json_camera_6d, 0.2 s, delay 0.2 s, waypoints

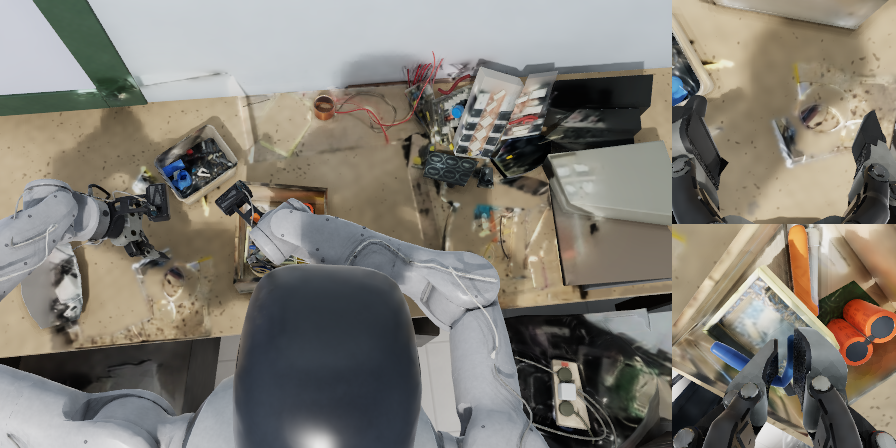R -144 15 1218, -23 1 97, 71 -68 18, 10. L -354 19 1171, 55 15 82, 19 94 -29, 98. Camera 1306, 1 -31 -95
{"right": {"position": [-0.144, 0.015, 1.218], "rotation": [-0.660, -0.736, -0.150, 0.714, -0.677, 0.180], "gripper": 0.010}, "left": {"position": [-0.354, 0.019, 1.171], "rotation": [0.812, -0.315, -0.491, 0.186, 0.937, -0.295], "gripper": 0.098}}

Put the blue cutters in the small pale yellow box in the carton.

{"right": {"position": [-0.145, 0.026, 1.250], "rotation": [-0.653, -0.744, -0.139, 0.722, -0.667, 0.183], "gripper": 0.000}, "left": {"position": [-0.353, 0.019, 1.170], "rotation": [0.812, -0.315, -0.491, 0.185, 0.937, -0.296], "gripper": 0.098}}
